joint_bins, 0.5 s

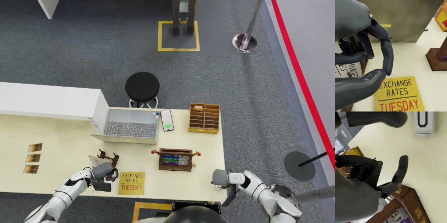R joints -45 -42 78 -72 73 -5 -34, 320 -241 49, 11 0 -99, 37 93 4, 44, tips 71 85 127, 69 129 145, 46 91 76, 21 106 83, 1 113 79. L joints -18 61 -48 -87 -8 -3 -35, 289 323 205, -21 -59 -78, -91 41 -7, 0, tips 58 -117 76, 55 -127 120, 32 -104 59, 13 -114 66, -8 -116 61. Camera 71 36 1385, 47 3 -88, 6 -100 0

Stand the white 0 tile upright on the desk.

128 128 132 130 136 121 128 131 128 127 129 128 129 128 128 128 128 128 128 128 128 128 128 126 128 126 129 128 128 128 0 128 128 128 128 128 128 128 128 128 128 128 128 128 128 128
